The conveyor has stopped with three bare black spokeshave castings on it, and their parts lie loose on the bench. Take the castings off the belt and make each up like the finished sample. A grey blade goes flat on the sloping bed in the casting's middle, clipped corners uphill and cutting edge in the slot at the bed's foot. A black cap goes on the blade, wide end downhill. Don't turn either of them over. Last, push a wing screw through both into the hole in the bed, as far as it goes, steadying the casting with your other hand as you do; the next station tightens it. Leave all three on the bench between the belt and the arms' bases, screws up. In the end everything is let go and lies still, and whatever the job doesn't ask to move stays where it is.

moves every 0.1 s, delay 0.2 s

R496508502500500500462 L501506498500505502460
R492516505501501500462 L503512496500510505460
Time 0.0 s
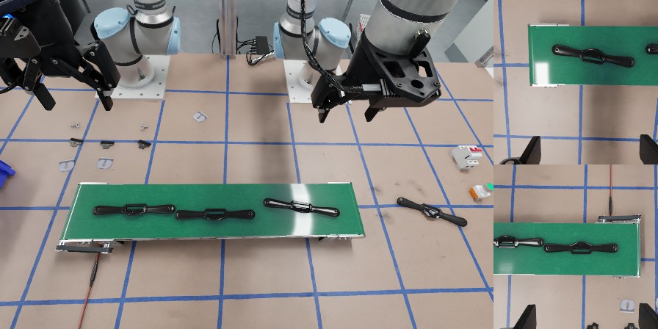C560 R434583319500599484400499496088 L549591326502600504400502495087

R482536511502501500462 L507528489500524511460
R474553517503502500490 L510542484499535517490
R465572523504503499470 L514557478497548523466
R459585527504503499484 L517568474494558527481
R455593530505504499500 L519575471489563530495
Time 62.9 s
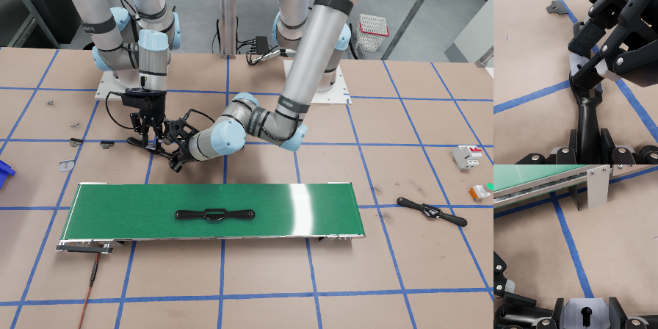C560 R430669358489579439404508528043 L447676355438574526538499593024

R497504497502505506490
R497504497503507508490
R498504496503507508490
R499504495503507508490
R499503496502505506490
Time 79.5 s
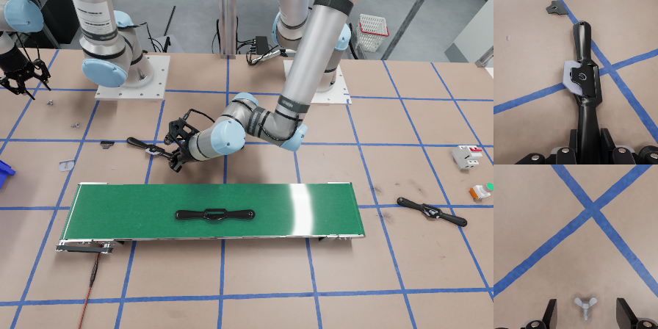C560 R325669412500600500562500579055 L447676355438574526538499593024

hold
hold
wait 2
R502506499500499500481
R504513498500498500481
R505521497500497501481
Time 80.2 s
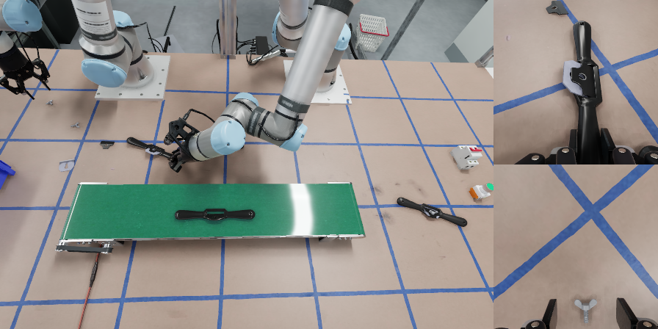C560 R324669412500600500562500579055 L447676355438574526538499593024

R505527497500497500490
R504525497500497500488
R503521498
R502514499
R502509499
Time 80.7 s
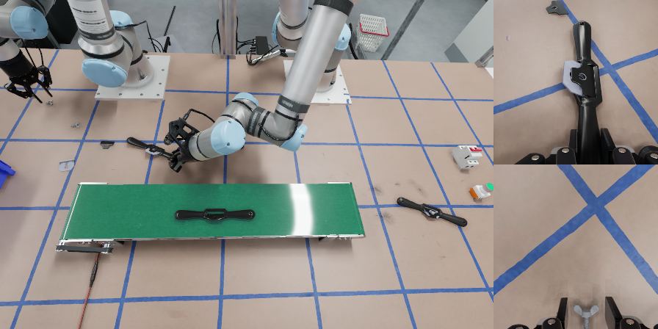C560 R325674412500600500560500580036 L447676355438574526538499593024

R501505500
R501502500
hold
hold
hold
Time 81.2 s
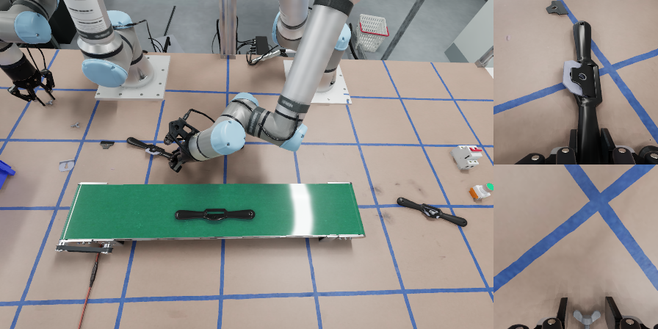C560 R325677411500600500559500581036 L447676355438574526538499593024

R500500500500500500464
R500500500500500500464
R500500500500500500464
hold
R501492499500500500472
R502484499501501500476
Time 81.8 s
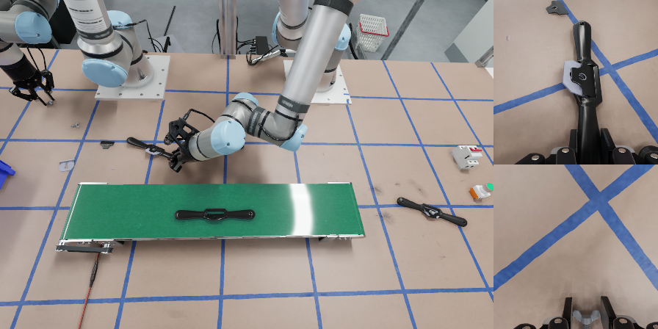C560 R325677411501600500559500581028 L447676355438574526538499593024

R521478487506508499476
R539475476510515498476
R561476463516523497490
R577478454520529496490
R587481448523532497490
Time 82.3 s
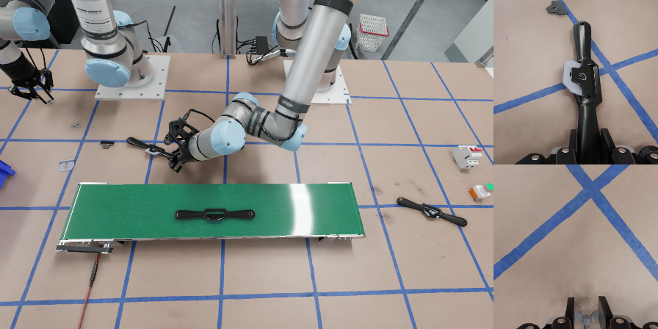C560 R330673409502600503563496577024 L447676355438574526538499593024

R593483446525534499490
R596484444527534501490
R598485443528534502490
R599485442529534504490
R601486441530534506490
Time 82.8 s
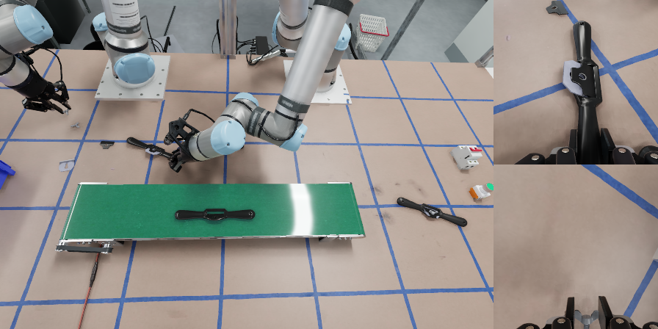C560 R352668395509597521582481554024 L447676355438574526538499593024

R602486441531534508490
R602486441531533509490
R601486442531531511490
R600486442532530512490
R599486443532528513490
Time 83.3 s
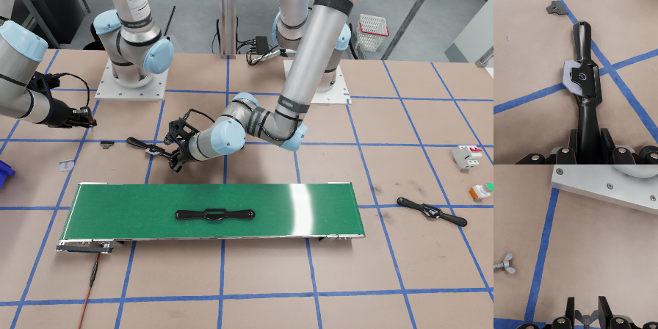C560 R384663375518587547596474511024 L447676355438574526538499593024

R598487443532527514490
R589488448529524514490
R581489453527521513490
R563492463521516511490
R548494472516512508490
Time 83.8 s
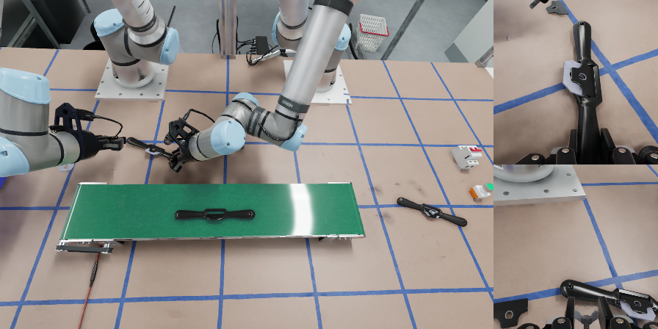C560 R412659358525571566596489476024 L447676355438574526538499593024

R531496482510507506490
R518497490506504503490
R510499495503502502490
R505499497
R502500499
